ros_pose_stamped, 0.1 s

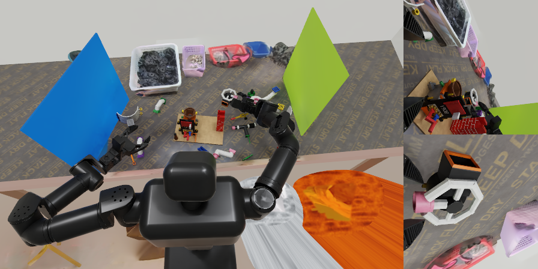R 724 -274 44, 79 29 -54, 61 -35 71, 48. L 409 250 204, 78 -58 -23, -62 -75 -24, 77. Camera -167 -34 1178, 49 0 -87, -3 -100 -1
right_pose: {position: {x: 0.7241, y: -0.2735, z: 0.0440}, orientation: {x: 0.685, y: 0.549, z: 0.454, w: 0.152}}
right_gripper: {position: 0.0477}
left_pose: {position: {x: 0.4088, y: 0.2500, z: 0.2038}, orientation: {x: 0.710, y: -0.337, z: 0.608, w: 0.118}}
left_gripper: {position: 0.0769}

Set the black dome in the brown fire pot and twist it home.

right_pose: {position: {x: 0.7244, y: -0.2725, z: 0.0451}, orientation: {x: 0.687, y: 0.547, z: 0.454, w: 0.153}}
right_gripper: {position: 0.0050}
left_pose: {position: {x: 0.4089, y: 0.2502, z: 0.2036}, orientation: {x: 0.710, y: -0.337, z: 0.608, w: 0.117}}
